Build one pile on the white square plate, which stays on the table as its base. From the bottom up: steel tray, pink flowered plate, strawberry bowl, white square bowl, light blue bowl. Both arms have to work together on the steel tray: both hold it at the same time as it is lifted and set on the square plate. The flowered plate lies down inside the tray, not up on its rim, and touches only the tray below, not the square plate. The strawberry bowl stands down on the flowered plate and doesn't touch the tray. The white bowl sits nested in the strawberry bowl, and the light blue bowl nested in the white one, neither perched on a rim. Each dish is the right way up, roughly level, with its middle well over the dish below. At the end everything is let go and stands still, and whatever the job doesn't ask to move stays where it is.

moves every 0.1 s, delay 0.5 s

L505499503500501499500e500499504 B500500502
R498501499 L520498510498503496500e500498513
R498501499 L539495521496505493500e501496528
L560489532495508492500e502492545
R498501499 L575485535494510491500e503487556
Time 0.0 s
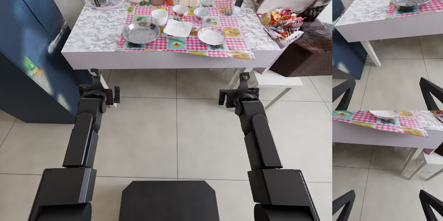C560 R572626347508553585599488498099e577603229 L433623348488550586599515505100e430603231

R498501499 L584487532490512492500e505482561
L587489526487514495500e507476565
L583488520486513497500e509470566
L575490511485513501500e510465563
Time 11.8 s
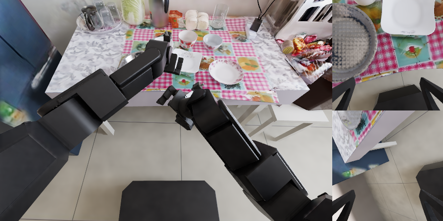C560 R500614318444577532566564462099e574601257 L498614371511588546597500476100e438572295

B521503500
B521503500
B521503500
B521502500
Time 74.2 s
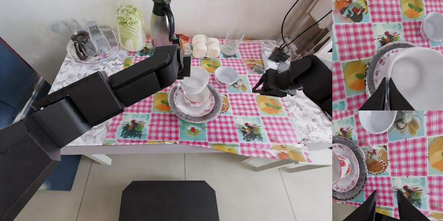C560 R584608332479593531596526488030e633559252 L516608350530587540595476481005e438570295

L506503500502502500497
L506503501
L504500502
L504497502
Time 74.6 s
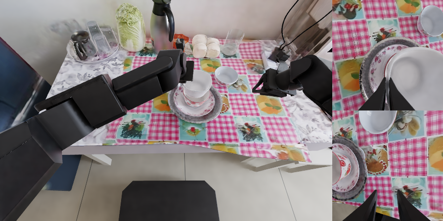C560 R584608332479593531596526488030e633559252 L519609348531586540595476478005e439571294

L504495502
L504495503
L503495502
L502497502
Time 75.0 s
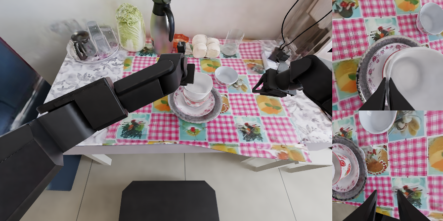C560 R584608332479593531596526488030e633559252 L519612347531586540594476477005e439573294

L500498501
hold
L500502500
L501505500
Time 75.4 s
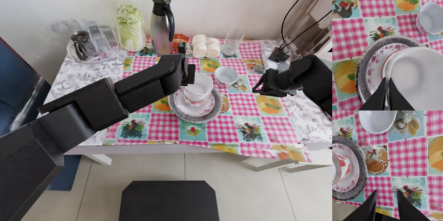C560 R584608332479593531596526488030e633559252 L520612347532586540594476476005e440573294

L500506500
L500507500
L500509499
L500509498
L500509498
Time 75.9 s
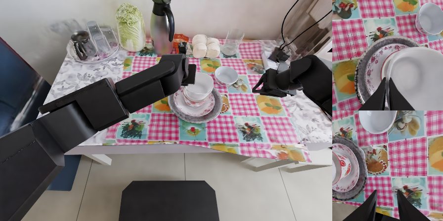C560 R584608332479593531596526488030e633559252 L520612348532585541594477475005e440573293

L500508499
L500508498
L501509498
L501509498
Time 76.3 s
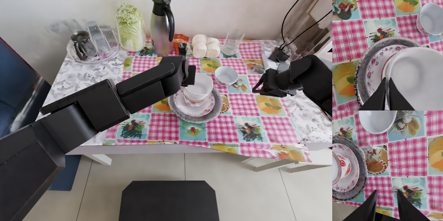C560 R584608332479593531596526488030e633559252 L520614348531585541594477475005e440574293

L500509498
L500509498
L500509498
L500507498
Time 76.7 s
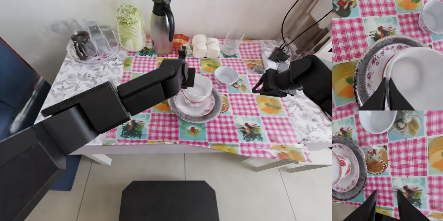C560 R584608332479593531596526488030e633559252 L521617348531585542594477475005e441575292

L500507498
L500508499
L499507498
L498507497
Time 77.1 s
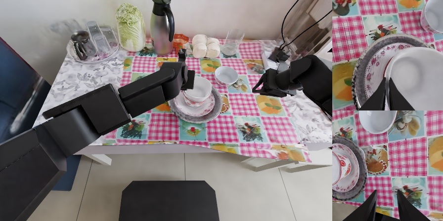C560 R584608332479593531596526488030e633559252 L521619348531585542594478475005e441576291

L500500500500500500497
hold
hold
hold
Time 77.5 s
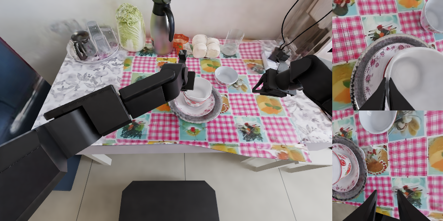C560 R584608332479593531596526488030e633559252 L521620348532585542594478474005e441576291

L500500500500500500523
L500500499500500500523
L500500499499500500518
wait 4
R501503510500503501500 L498495501
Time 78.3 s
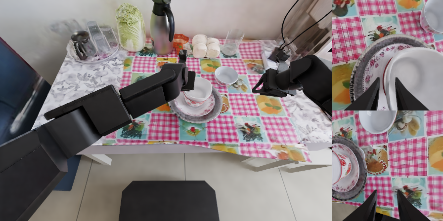C560 R584608332479593531596526488030e633559252 L521620349532585543594478474026e442576291

R502506519500505502500 L497489501
R505511531500509503500 L492484500
R502512539501510505500 L488477501
R502513539501510505500 L485474503
R504514538500511505500 L471481502
R504515538500512506500 L464486498
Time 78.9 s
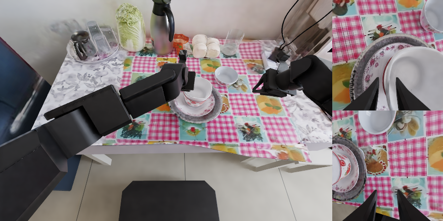C560 R586610334480593531596526485030e631560253 L521620348531586541594478475026e441576291

R503515538500511506500 L460488495
R503517536500511505500 L459490493501499500506
R504519536500511505500 L460490490501500499506
R502519534499510506500 L460493488
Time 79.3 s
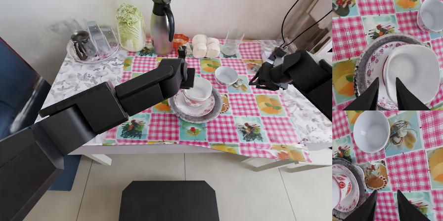C560 R588614347479591536592531474030e625564260 L518614347533585541594477474026e436574292

R501516525499508505500 L461496488
R501512516499506503500 L468495490
R500509510499505502500 L473495491
R497507510500504502500 L477496492
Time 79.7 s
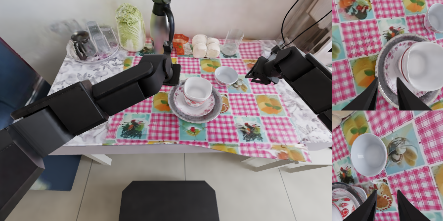C560 R590620361479589540585537463030e618567267 L504609346532584543594478474031e424572289

R494504510500502503500 L480497492
R493502507 L485498494
R495500505 L487499494
R495499504 L488499495
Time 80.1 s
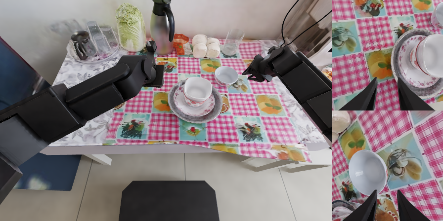C560 R592625367480589541581539456030e613569273 L492607343532584543594477474031e414570284

R494498504 L486499495
R495498503 L486499495
R497499502 L487499495
L487499494
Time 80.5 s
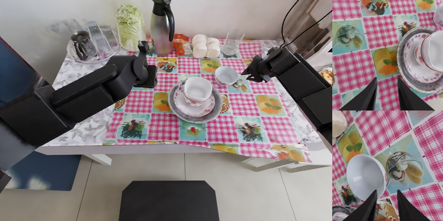C560 R592627368479589542580540454030e611569274 L488606342533584543594477474031e409569281

L488500495
L492500496
L495500496
L495500497
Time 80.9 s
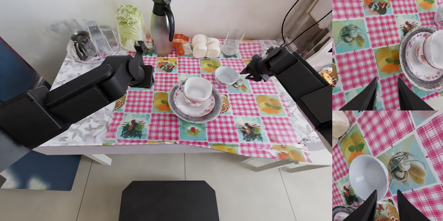C560 R590626369478588542579541455030e611569275 L485606341533584543594477474031e407569280

L495500497
L495500497
L495500497
L497500498
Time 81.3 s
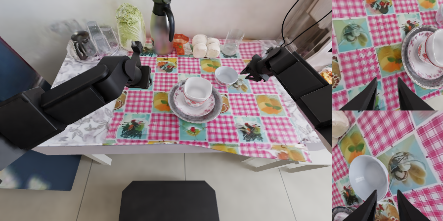C560 R590626369478588542579541454030e611569275 L484606340533584543594477474031e405569279

hold
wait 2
R497508501
R494515502
R492519501
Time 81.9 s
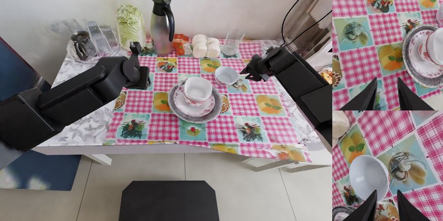C560 R590626369478588542579541454030e610569275 L482606340532584543594477474031e405568278

R495513500
R500511499
R501510500
R499510500
R496509501
R497508501
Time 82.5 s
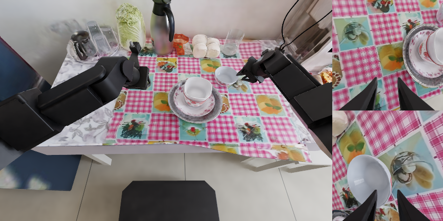C560 R587631371477588542579542455030e608571276 L482606340532584543594477474031e404568278

R498508501
R499508500
R500505499
R501502499
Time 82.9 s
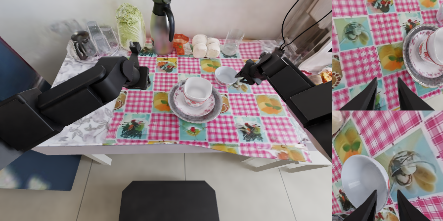C560 R587634371477588542578542454030e606571277 L482606340532584543594477474031e404568278

hold
hold
hold
R501501499500500499469
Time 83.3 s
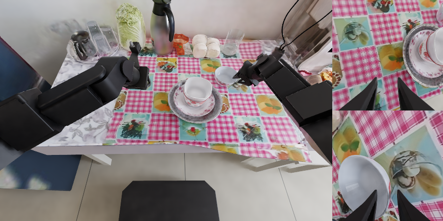C560 R586636372477588542578542454030e605572278 L482606340532584543594477474031e404568278

R501501499500500499469
R500501499500500499483
hold
hold
hold
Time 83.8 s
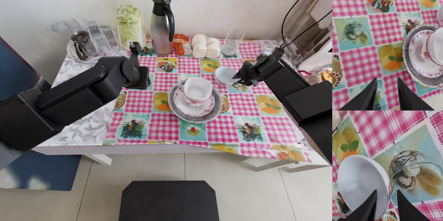C560 R586636372477588542578542454018e605572278 L482606340532584543594477474031e404568278

R500495499
R500488500
R499470501501498500497
R497454501502496500497
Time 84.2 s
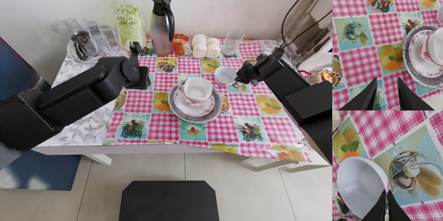C560 R586636372478588543578542454004e605572278 L482606340532584543594477474031e404568278

R497442499503494499497
R494436497504492499497
R481437494505490500497
R472441489505490500497
R465450481504490500497
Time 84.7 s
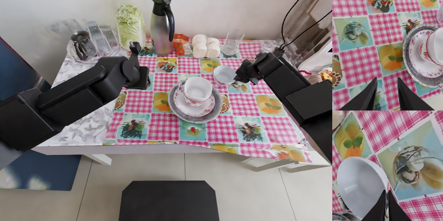C560 R583630370476589539579541455004e607570277 L482606340532584543594477474031e404568278

R462456477504489500497
R465466477504490500497
R469476478503492500497
R473482479502493500497
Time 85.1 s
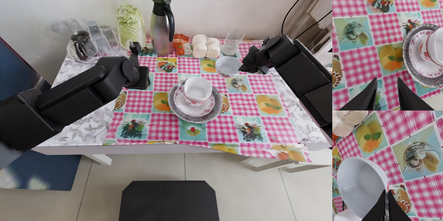C560 R578611365473589537583541463004e612567275 L482606340532584543594477474031e404568278

R473489477501493500497
R471494476501493500497
R470498476501493500497
R474505480501493500497
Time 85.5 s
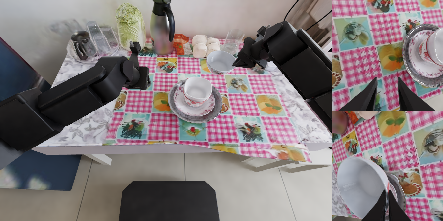C560 R564599357468588536587542474004e614565275 L482606340532584543594477474031e404568278

R477510485501494501497e497505498
R482513488500496501497e497506498
R486511488498496501497
R488508491499497501497
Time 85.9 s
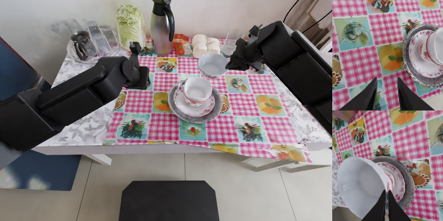C560 R555597349467588534589541480004e614566274 L482606340532584543594477474031e404568278

R491503496
R493503497
R495504498
R496507497500499501497
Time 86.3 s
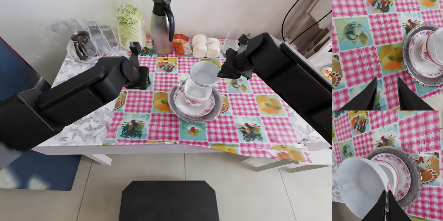C560 R549602344466589531590540485004e613568274 L482606340532584543594477474031e404568278

R496507498
R497508498500499501497
R498507499
R499505499
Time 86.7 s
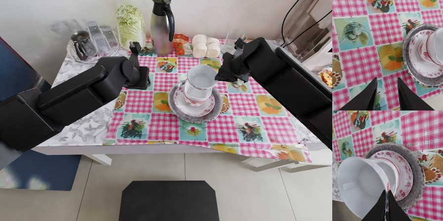C560 R547604343465588531590541486004e612569273 L482606340532584543594477474031e404568278

R499503500
hold
hold
hold
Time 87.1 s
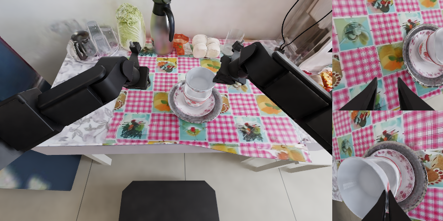C560 R546607343464588531590541488004e612571272 L482606340532584543594477474031e404568278

hold
R499503499
R499506498
R499506498
R500506498
R499506499
R500505499
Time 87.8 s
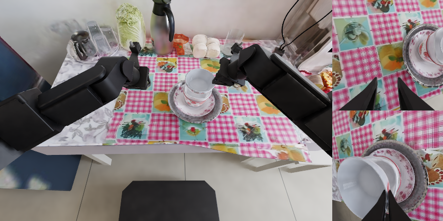C560 R546608343464588531590541488004e611571272 L482606340532584543594477474031e404568278

R500506499
R499505499
R499505499
R499505499
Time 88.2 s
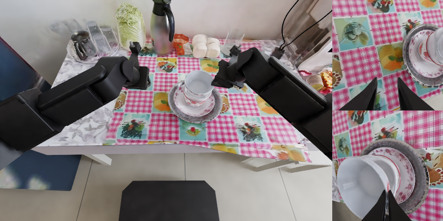C560 R545610342464588531590541488004e611572271 L482606340532584543594477474031e404568278

R500506500
R501505500
R501506499
R500507500
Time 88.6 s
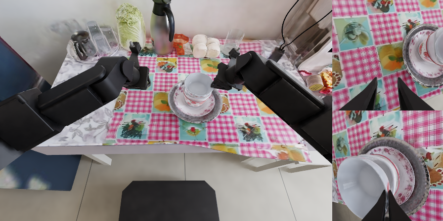C560 R545613341464588531590541488004e611573270 L482606340532584543594477474031e404568278

R500507499
R500507498
R500507498
R500509498
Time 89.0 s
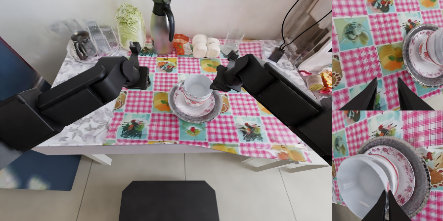C560 R545614342464588531591541488004e610574270 L482606340532584543594477474031e404568278

R499511497
R500500500500500500497
R500500500
hold
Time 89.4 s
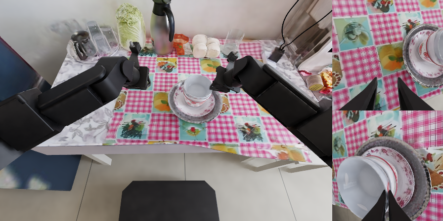C560 R546616343464588532590541489004e610575269 L482606340532584543594477474031e404568278

hold
R498499500500500500514
R496497500500500500511
R498493500500500500509
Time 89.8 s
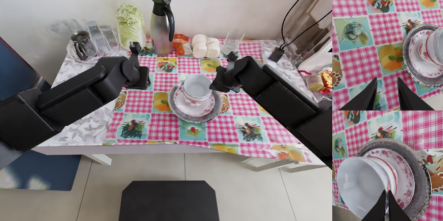C560 R545616343464587533590542489004e610575269 L482606340532584543594477474031e404568278

R501490500
R507480499501499500506
R514470499502499500506
R526461496503500500506
R536459492
R542459490503501499500
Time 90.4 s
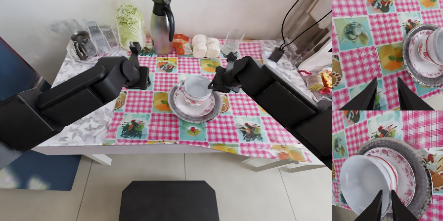C560 R545616342464588531590542488014e610575269 L482606340532584543594477474031e404568278

R541460488
R532468489
R524475492
R512487495
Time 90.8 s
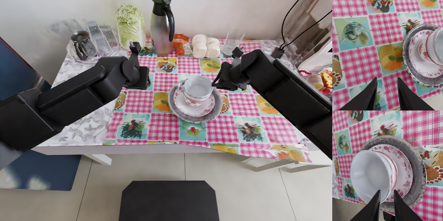C560 R551606339462588530590542489021e616570267 L482606340532584543594477474031e404568278

R506493497
R503497498
R503497498
R503497498
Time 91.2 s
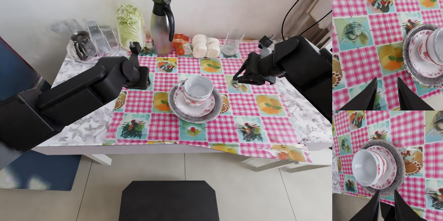C560 R563595336463587532590542489021e625563262 L482606340532584543594477474031e404568278

R503497498
R504497498
R503498499
hold
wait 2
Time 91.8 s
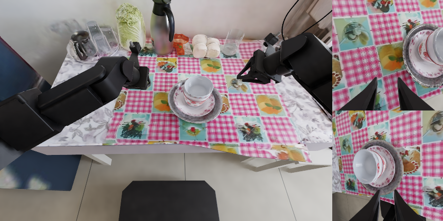C560 R564594335463587533590542490021e626562261 L482606340532584543594477474031e404568278

hold
hold
hold
hold
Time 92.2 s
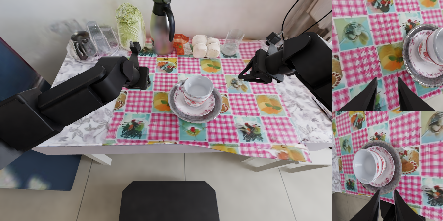C560 R565593335464587533590542490021e627562260 L482606340532584543594477474031e404568278

hold
hold
hold
hold
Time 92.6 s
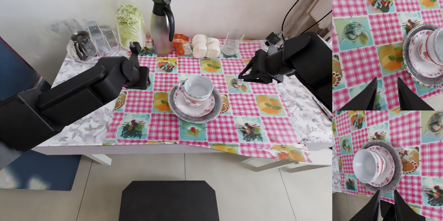C560 R564593335464587533590542490021e627562260 L482606340532584543594477474031e404568278

hold
hold
hold
hold
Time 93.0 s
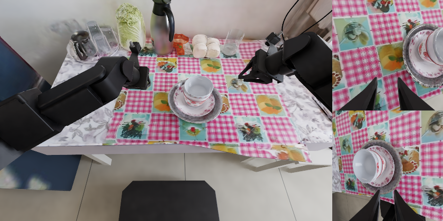C560 R564593335464587533590542490021e627562260 L482606340532584543594477474031e404568278

done
